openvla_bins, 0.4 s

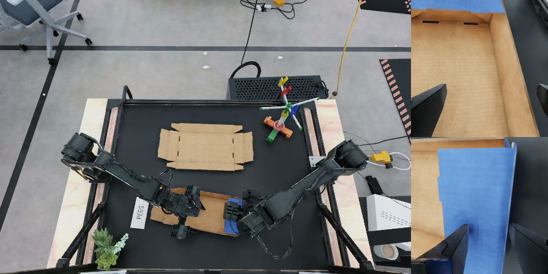R 123 299 920, -39 32 86, 91 30 30, 36. L -24 309 919, 67 57 48, -28 79 -55, 80. Camera 1025, 0 -42 -91

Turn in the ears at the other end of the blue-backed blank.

128 128 128 128 128 128 112 116 122 114 128 128 128 255
